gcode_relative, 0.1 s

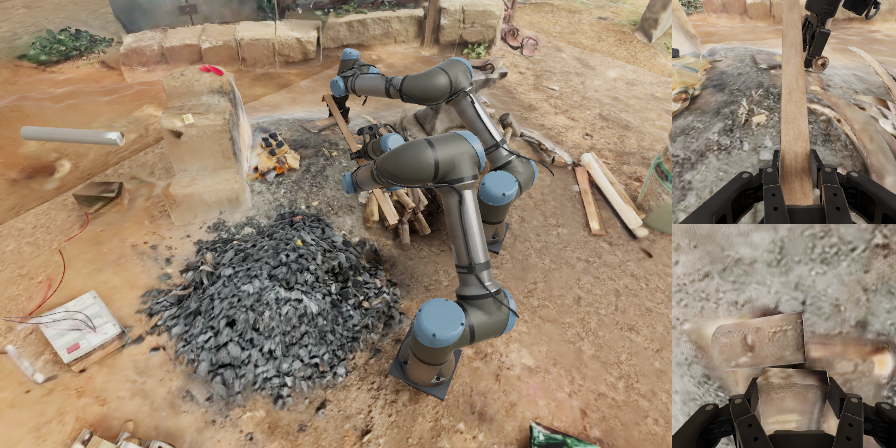R 782 -585 231, 11 19 -97, -87 49 0, 74. L 550 -360 271, 63 -45 -63, -58 -81 0, 36. Camera -45 898 1289, 34 -61 -71, -87 -49 0

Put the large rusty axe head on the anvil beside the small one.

T1 G91 G1 X-2.2 Y-2.6 Z5.3 A0.0 B0.1 C0.0 S34.5
T2 G91 G1 X0.0 Y0.0 Z0.0 A0.0 B0.0 C0.0 S0.0
